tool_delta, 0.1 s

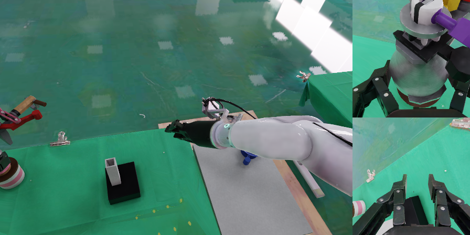R 31 583 441, -48 70 54, 77 62 -12, 34. L -533 637 342, -37 56 74, 89 -2 46, 80. Camera 763, 6 75 65, 100 -7 0

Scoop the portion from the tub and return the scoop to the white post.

R500500500500500500499 L502499500500500500486
